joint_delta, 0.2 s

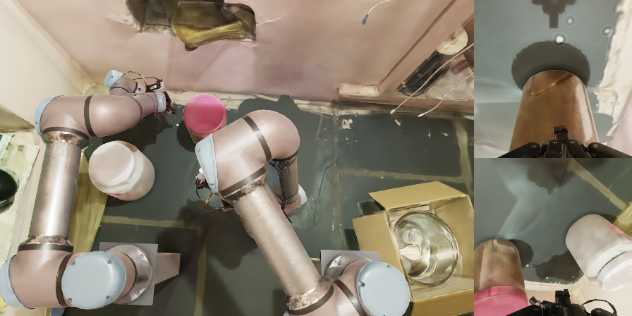R joints 123 -12 123 -242 -76 16, 337 140 411, 42 55 -72, -46 81 35, 1. L joints 94 8 53 -138 -132 110, 666 311 201, -13 -69 -72, 98 -18 0, 2. Camera 77 1 1629, 26 1 -97, 3 -100 0

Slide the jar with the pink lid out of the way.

R500500500500500500501 L495550447497499492499
